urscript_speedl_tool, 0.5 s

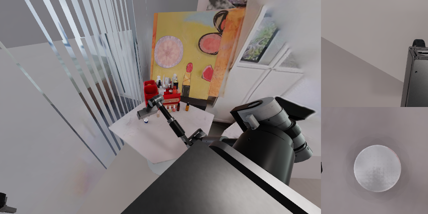R -131 650 629, -26 86 43, 86 0 51, 58. L -620 575 17, 1 100 -2, 76 0 65, 82. Base. Head -40 41. Camera 722, 0 65 76, 100 0 0

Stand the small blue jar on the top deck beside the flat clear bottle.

speedl(in_tool([-0.022, 0.001, 0.053, 0.00, -0.01, 0.00]), a=5) # right
rq_move(79) # right
speedl(in_tool([0.000, 0.000, 0.000, 0.00, 0.00, 0.00]), a=5) # left
rq_move(1) # left
set_base([0.000, 0.000, 0.000])
set_head([0.00, 0.00])
